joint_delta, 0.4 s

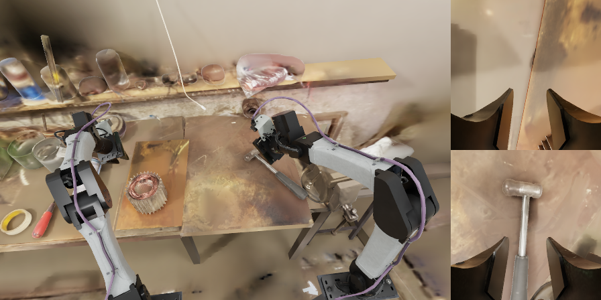R joints 24 101 75 -17 -2 -20, 435 -123 126, 66 32 -68, 61 -76 23, 46. L joints 19 136 120 -48 17 4, 520 441 61, 50 -14 -86, 13 -96 23, 40. Camera -94 65 807, 63 -4 -78, -10 -99 -3

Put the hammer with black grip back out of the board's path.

R464551531458455557501 L500500500500500500501
